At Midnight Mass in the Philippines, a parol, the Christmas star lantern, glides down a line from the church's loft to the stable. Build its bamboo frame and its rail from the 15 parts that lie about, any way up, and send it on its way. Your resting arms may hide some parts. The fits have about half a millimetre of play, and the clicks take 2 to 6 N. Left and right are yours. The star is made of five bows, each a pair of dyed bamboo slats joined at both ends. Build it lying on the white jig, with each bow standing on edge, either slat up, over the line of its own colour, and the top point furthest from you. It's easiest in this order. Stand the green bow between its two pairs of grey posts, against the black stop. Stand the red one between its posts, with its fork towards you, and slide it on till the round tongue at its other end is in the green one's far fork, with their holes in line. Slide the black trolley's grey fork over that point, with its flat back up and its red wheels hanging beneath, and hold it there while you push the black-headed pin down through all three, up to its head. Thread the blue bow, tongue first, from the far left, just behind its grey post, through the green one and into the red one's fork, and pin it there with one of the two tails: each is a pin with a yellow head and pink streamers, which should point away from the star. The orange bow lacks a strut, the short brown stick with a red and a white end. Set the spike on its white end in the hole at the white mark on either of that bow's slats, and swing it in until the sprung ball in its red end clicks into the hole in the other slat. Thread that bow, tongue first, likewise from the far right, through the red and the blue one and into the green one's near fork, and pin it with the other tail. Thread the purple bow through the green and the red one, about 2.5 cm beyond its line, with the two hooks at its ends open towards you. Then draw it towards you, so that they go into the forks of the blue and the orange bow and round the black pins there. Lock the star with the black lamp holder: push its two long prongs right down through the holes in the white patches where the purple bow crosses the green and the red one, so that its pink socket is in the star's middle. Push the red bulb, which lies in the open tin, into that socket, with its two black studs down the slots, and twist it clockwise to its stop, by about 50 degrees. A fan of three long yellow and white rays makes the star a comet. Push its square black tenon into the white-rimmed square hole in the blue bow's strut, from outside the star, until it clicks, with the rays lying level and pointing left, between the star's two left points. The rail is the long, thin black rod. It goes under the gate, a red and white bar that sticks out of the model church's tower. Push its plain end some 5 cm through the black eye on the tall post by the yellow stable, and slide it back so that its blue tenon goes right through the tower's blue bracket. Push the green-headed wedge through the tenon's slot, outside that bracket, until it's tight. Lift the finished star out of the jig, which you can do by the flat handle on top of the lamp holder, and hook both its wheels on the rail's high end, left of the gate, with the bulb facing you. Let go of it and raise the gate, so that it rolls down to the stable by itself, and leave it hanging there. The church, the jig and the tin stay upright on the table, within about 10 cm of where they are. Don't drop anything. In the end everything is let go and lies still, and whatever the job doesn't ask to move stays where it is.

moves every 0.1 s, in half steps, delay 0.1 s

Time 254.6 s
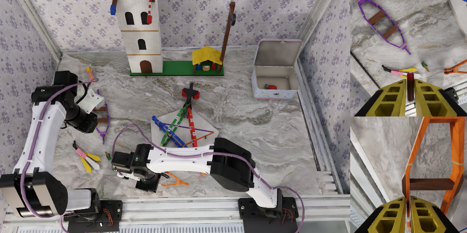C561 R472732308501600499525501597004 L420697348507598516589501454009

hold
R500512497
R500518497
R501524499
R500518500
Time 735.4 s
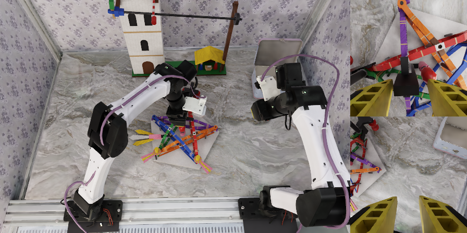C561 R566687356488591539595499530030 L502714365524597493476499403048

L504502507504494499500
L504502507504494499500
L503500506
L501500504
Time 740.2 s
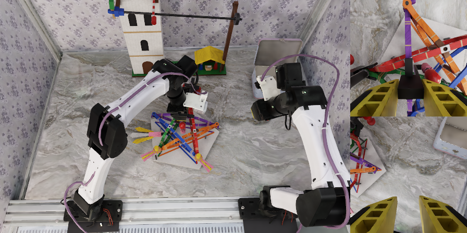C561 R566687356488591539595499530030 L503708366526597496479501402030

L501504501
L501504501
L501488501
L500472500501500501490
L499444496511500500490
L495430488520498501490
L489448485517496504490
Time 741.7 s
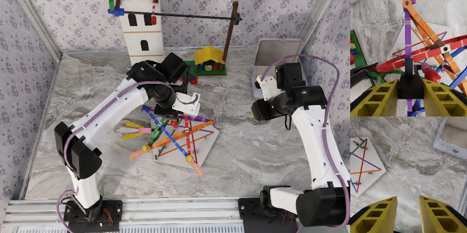C561 R566687356488591539595499530030 L495684356531593518474526407030

L484436509549510488490
R485490525508498503500 L484430512550510487490
R471480551517494506500 L489430518552510485490
R460470572524492508500 L484434515553510487490
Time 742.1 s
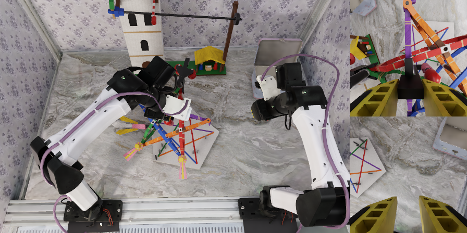C561 R565686358488590541595499531030 L490677353537589529469541414030

R450466584525490510500 L481430518556508487490
R444466587525490512500 L483426526559504484490
R443464585526490514500 L483428532560502483490
R437462582526488517500 L484434542560496483490
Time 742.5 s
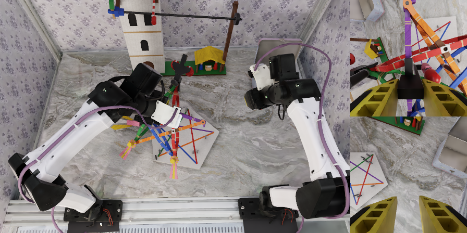C561 R559682370484585550593496536030 L484672349542582539466554423030

R433460581528488518500 L484436550562492481490
R429458579526488519500 L483434559562490481490
R425456578527488521500 L484434566563486480490
R423454576527486521500 L483430570566482480490
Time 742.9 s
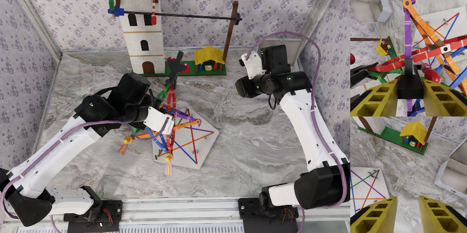C561 R550677380476577559591496542030 L481671349545574550466565433030

R422452572527486521500 L481430574567480479490
R419450569527486521500 L481428577566476477490
R415448567527486524500 L480426581568474476490
R415450564526484522500 L480422581568472473490
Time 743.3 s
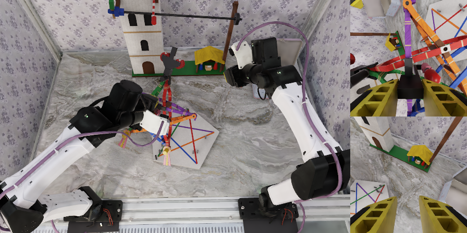C561 R540671389467568566588496548030 L477672354544565562469576442030

R412448561527484524500 L478420580569472472490
R411446557527484524500 L475414580569470472490
R410446553527482524500 L475408580571470470490
R409442551526482525500 L474404578572468472490
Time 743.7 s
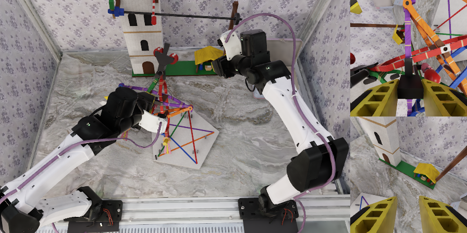C561 R528666397457557570584496554030 L474676360541554574475584452030

R406440548526482525500 L470402577573468471490
R406442543526482525500 L467398571572468469490
R404444537526480525500 L462394573574466468490
R402442533526480525500 L460392575575466466490
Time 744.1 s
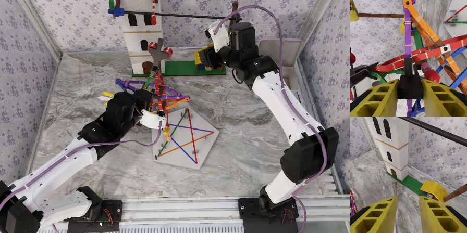C561 R516659402447545572579496561030 L472678367537541584480591464030

R402442530526480525500 L460392578575466466490
R401442523527478527500 L464400579569470469490
R402440517527478527500 L466406578563472472490
R403440516526478528500 L467406571559476473490
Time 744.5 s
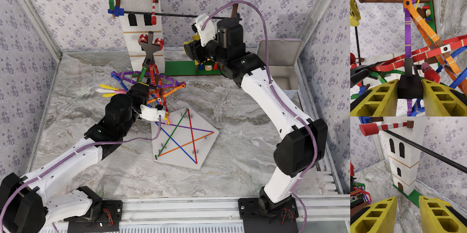C561 R503653406437533571574495567030 L469678377531526591486596478030

R429452514520484522500 L472406570554480473490
R456466508513488518500 L474410570549482474490
R479480506507494513500 L480410549543486476490
R484486506504494510500 L485404546543490476490
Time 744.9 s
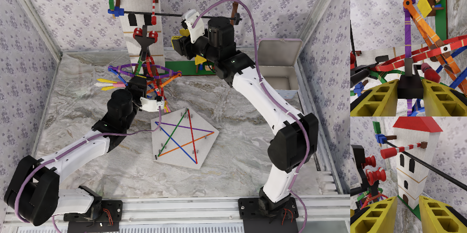C561 R495649407432523569570495571030 L466682386525522594488597481030

R486490505502496509500 L490392545545494478490
R486492505501496507500 L492388551546494476490
R488494505501496507500 L491386541545492478490
R490498504 L493384536545492478490
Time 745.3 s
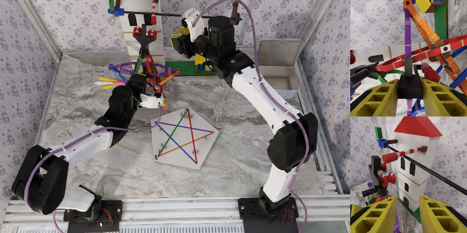C561 R494647407431521569570496571030 L465684391525521594489598481030

R493500501 L493384534545494478490
L490386536545492478490
L489390535543492479490
L490390534543492479490
